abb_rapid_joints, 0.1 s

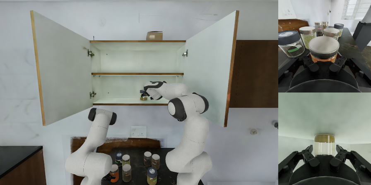R joints 0 -14 15 -114 49 157 82, 630 -83 715, 76 48 -44, -54 84 -2, 85. L joints -9 45 27 -146 -96 94 143, 333 213 61, 27 -88 -40, -96 -29 -3, 85. Camera -577 21 919, 99 -3 -14, -3 -100 0
T_ROB_R: MoveAbsJ [0.2,-14.2,15.2,-114.3,49.3,157.1,82.5], vmax, fine, tool0;
T_ROB_R: g_MoveTo 84.9;
T_ROB_L: MoveAbsJ [-8.5,44.6,26.7,-146.3,-96.3,94.3,142.5], vmax, fine, tool0;
T_ROB_L: g_MoveTo 84.6;

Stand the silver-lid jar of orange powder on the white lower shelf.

T_ROB_R: MoveAbsJ [0.9,-27.2,10.2,-124.0,53.5,151.1,79.5], vmax, fine, tool0;
T_ROB_R: g_MoveTo 85.0;
T_ROB_L: MoveAbsJ [-8.2,46.3,25.1,-145.7,-99.7,94.5,144.1], vmax, fine, tool0;
T_ROB_L: g_MoveTo 84.8;
